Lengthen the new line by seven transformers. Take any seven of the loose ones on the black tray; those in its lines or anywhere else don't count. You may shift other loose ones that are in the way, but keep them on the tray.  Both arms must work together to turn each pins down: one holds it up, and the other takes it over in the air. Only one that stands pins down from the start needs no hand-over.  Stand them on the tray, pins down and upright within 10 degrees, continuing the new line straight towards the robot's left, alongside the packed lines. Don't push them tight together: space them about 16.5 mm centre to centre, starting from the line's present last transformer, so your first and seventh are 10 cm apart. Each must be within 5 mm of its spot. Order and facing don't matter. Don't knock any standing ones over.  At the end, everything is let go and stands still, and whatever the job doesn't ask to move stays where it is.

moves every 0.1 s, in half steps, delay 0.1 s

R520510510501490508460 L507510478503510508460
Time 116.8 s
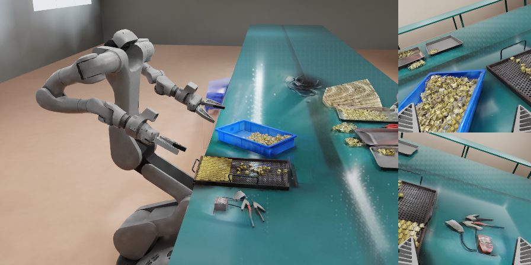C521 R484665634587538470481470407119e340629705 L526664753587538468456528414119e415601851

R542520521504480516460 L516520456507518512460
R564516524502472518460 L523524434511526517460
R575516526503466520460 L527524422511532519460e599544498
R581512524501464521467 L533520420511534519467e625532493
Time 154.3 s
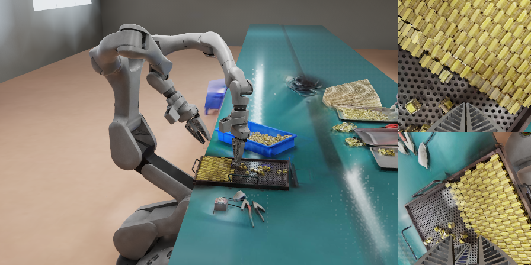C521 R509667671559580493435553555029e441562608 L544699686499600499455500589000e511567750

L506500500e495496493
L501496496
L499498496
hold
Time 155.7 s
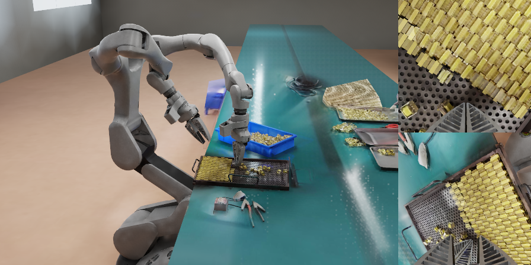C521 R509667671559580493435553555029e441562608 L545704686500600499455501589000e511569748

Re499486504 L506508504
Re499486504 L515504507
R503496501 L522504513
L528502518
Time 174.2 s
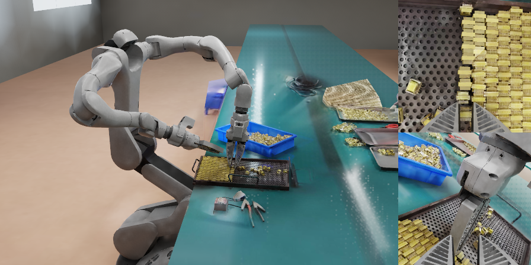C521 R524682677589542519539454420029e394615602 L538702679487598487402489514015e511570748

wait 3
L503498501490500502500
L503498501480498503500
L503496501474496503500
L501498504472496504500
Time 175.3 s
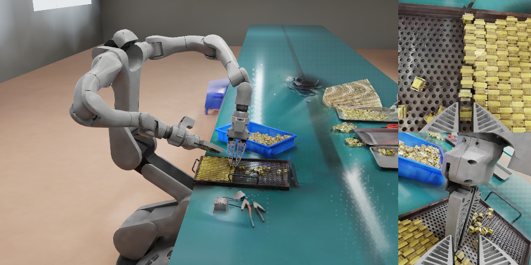C521 R524682677589542519539454420029e394615602 L538701680486594469402489514015e516571764

hold
hold
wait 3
L501500496510502498500
L501502491520502497500
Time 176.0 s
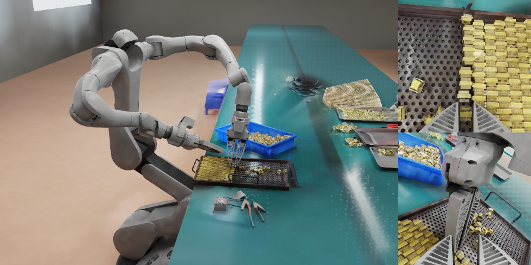C521 R524682677589542519539454420029e394615602 L538701679485594471402488514015e515571760

L503502490524504496500
L505502492525504493500
L504500494515502495500
L503498497506502498500
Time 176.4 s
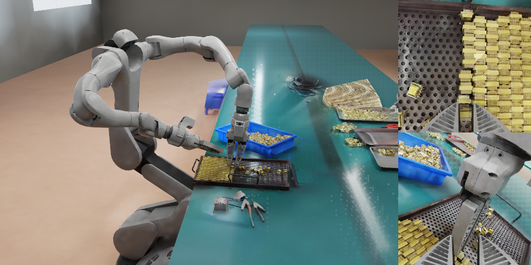C521 R524682677589542519539454420029e394615602 L537702677486598485402489515015e511571748

L506500506
L508500504
L505500502
L505500502
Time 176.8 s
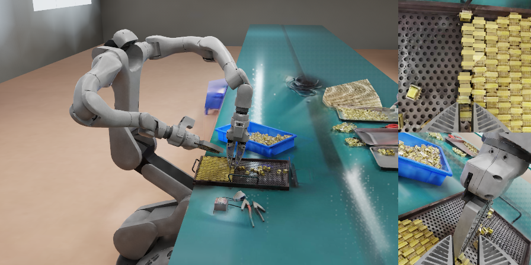C521 R524682677589542519539454420029e394615602 L537702677486598486402488515015e510571746

L505500502
L503500503
hold
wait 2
L500500500500500500514
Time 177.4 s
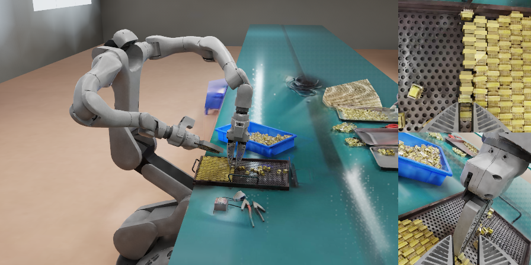C521 R524682677589542519539454420029e394615602 L538702677487598486402489515015e510571746

L500500500500500500509
L500500500500500500505
hold
hold
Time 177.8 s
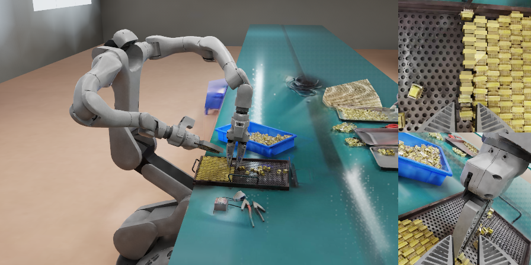C521 R524682677589542519539454420029e394615602 L538702678487598486402489515024e510571746

hold
L500494500
L500488500
L500478500
L498470501
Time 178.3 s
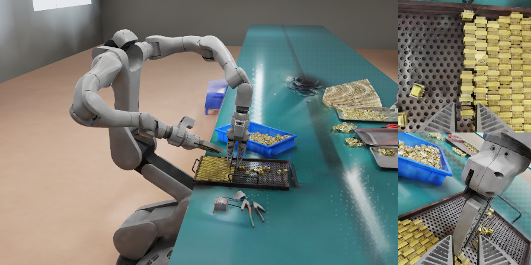C521 R524682677589542519539454420029e394615602 L538700678487598486402489515024e510570746

L497468499
L497472497
L494484496
L492492496
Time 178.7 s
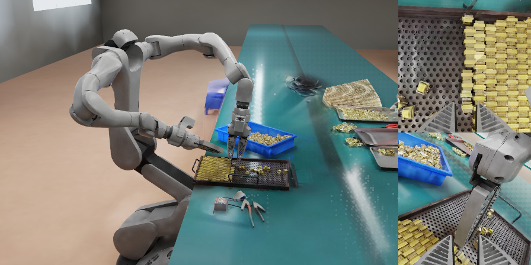C521 R524682677589542519539454420029e394615602 L539695678488598486402490515024e510567747

L492498496
L492498496
L493498498
L493498498
L495498498
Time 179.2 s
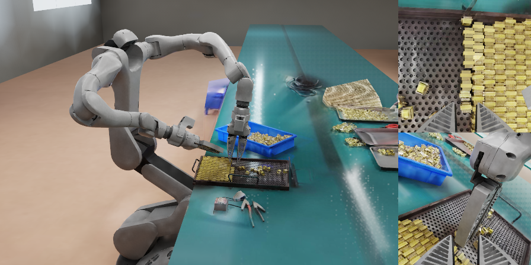C521 R524682677589542519539454420029e394615602 L539695678487598486402489515024e510566747

hold
hold
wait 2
R495500498
R492498495
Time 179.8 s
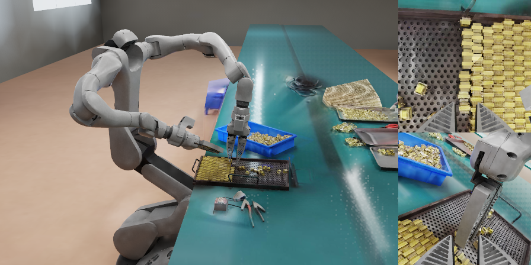C521 R524682677589542519539454420029e393615602 L538695678487598486402489515024e510566747

R485498493 L510506492495498493477
R480498490 L517514483491498488477
R481500490 L519520487491500488500
R484500491 L518520485491500488500
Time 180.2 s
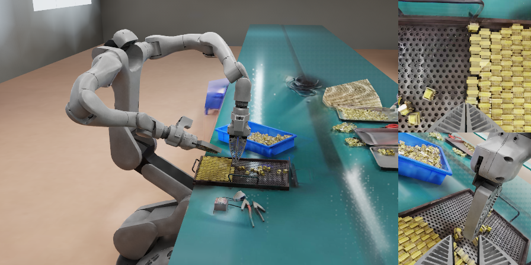C521 R521682676589542519539454420029e390614602 L541696675493598482401495514000e511566749

R490500497 L509512488495500491500
R496502499 L499508498
L496504501
L499504503
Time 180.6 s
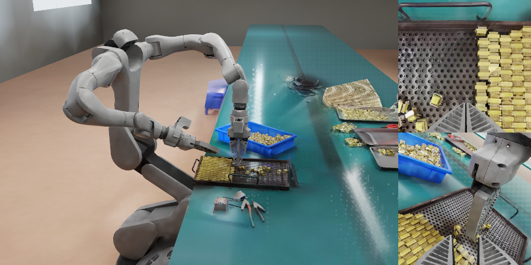C521 R520682675589542519539454420029e388613602 L543697673498598479401501515000e512568751

hold
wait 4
L500506500
L502510499
L502516499
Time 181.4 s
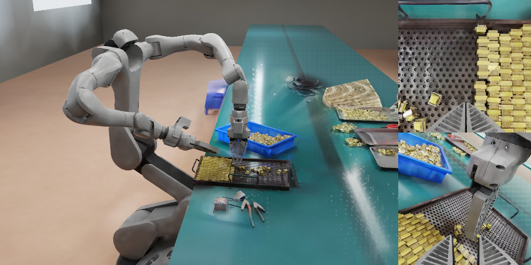C521 R520682675589542519539454420029e388613602 L542699674497598479401500514000e512568751

L504522499
L504522499
L504520499
L504514501
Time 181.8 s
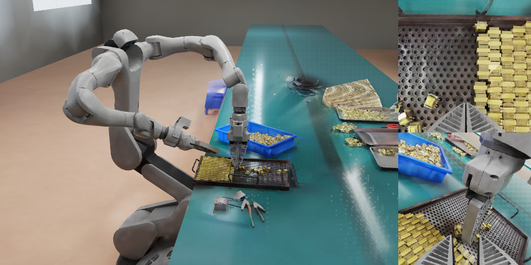C521 R520682675589542519539454420029e388613602 L542702673497598479401500514000e512570751

L504510501
L503504501
L499502503
L497500503
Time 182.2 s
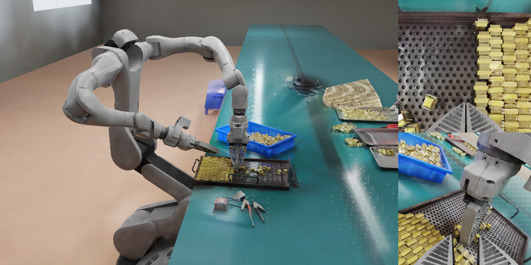C521 R520682675589542519539454420029e388613602 L542704674497598479401500514000e512571751

L495498504
L496498501
L498498501
hold
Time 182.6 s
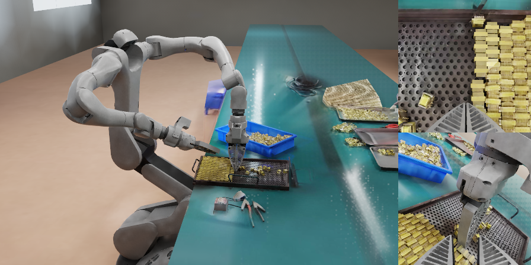C521 R520682675589542519539454420029e388613602 L541704674497598479401501515000e513571751

hold
L500496500
L500496500
L504496499
L508498497
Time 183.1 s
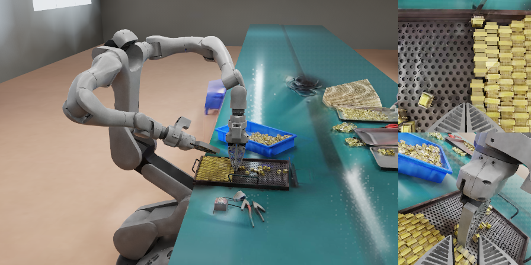C521 R520682675589542519539454420029e388613602 L541704674497598479401500515000e513571752

L508488497
L506478498
L506468498
L502464499
